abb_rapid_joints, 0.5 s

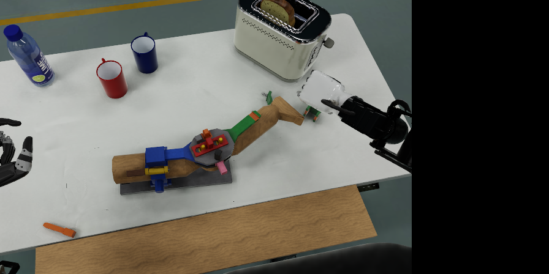R joints 76 -40 -24 64 -120 -14 -5, 545 -337 104, 16 -4 -99, 75 65 9, 46, tips -59 120 177, -63 185 194, -64 126 142, -82 132 131, -102 138 120. L joints 3 13 -108 -112 76 -12 3, 419 280 363, 41 -87 26, 80 48 36, 24, tips 20 125 183, 21 186 193, 28 136 142, 50 141 136, 71 145 129. Camera 98 30 867, 46 -8 -89, -17 -99 0
T_ROB_R: MoveAbsJ [75.9,-40.4,-24.2,63.9,-120.3,-14.3,-5.5], vmax, fine, tool0;
T_ROB_R: g_MoveTo 45.9;
T_ROB_R: Set_thumb [-59.1,119.6,177.0];
T_ROB_R: Set_index [-63.3,185.2,193.8];
T_ROB_R: Set_middle [-63.5,126.5,142.2];
T_ROB_R: Set_ring [-82.5,131.8,130.6];
T_ROB_R: Set_little [-101.6,137.5,119.9];
T_ROB_L: MoveAbsJ [3.0,13.3,-107.9,-111.7,75.7,-11.6,3.4], vmax, fine, tool0;
T_ROB_L: g_MoveTo 23.6;
T_ROB_L: Set_thumb [19.7,125.3,183.1];
T_ROB_L: Set_index [21.4,186.0,193.2];
T_ROB_L: Set_middle [28.3,135.8,142.5];
T_ROB_L: Set_ring [49.7,140.7,135.6];
T_ROB_L: Set_little [70.7,144.9,128.9];

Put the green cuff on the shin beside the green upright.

T_ROB_R: MoveAbsJ [74.3,-35.1,-26.4,53.9,-123.8,-15.7,-3.0], vmax, fine, tool0;
T_ROB_R: g_MoveTo 51.2;
T_ROB_R: Set_thumb [-59.0,120.4,176.8];
T_ROB_R: Set_index [-63.5,184.4,193.8];
T_ROB_L: g_MoveTo 29.7;
T_ROB_L: Set_thumb [19.7,125.7,183.0];
T_ROB_L: Set_index [21.5,185.1,193.1];
T_ROB_L: Set_middle [28.2,135.8,142.3];
T_ROB_L: Set_ring [49.6,140.7,135.5];
